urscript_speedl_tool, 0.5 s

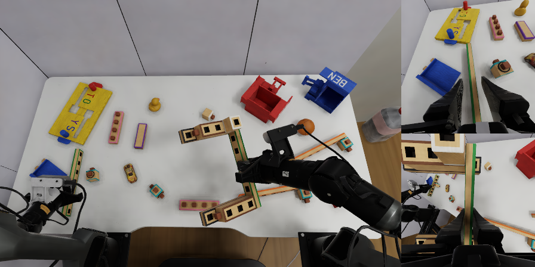R 85 614 182, -57 74 35, 81 45 36, 15. L -461 804 181, 0 70 71, 100 0 0, 41. Camera 854, -3 92 40, 100 4 0

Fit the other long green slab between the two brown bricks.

speedl(in_tool([0.000, 0.000, 0.000, 0.00, 0.00, 0.00]), a=5) # right
rq_move(255) # right
speedl(in_tool([-0.002, -0.003, 0.049, 0.00, 0.00, 0.00]), a=5) # left
rq_move(153) # left
